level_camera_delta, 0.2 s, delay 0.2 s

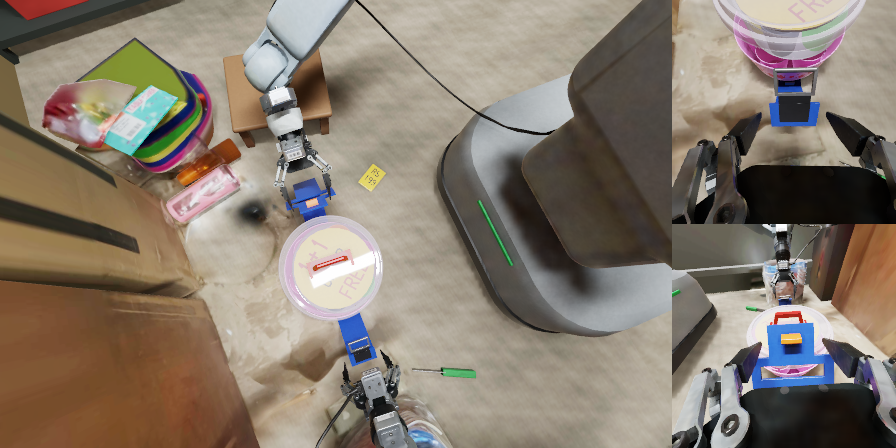R -55 706 200, 28 43 -86, -95 -1 -32, 86. L 64 808 -147, -18 82 55, 95 0 32, 87. Camera 937, 0 98 21, 100 0 0

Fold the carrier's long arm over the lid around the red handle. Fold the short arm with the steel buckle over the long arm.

R503503492500499499471 L499507504500500499467
